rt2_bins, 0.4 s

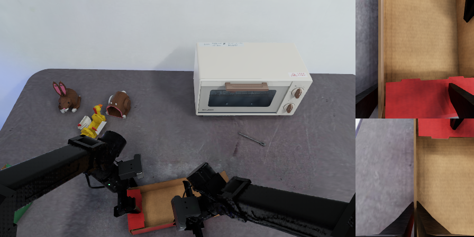R 196 -9 30, -8 59 -80, 98 19 4, 2. L 259 106 40, -17 -45 -88, -95 -17 27, 77. Camera 3 -5 739, 62 -1 -79, -1 -100 1

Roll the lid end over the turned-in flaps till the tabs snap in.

0 128 128 128 128 128 128 255 127 128 129 128 128 128 33
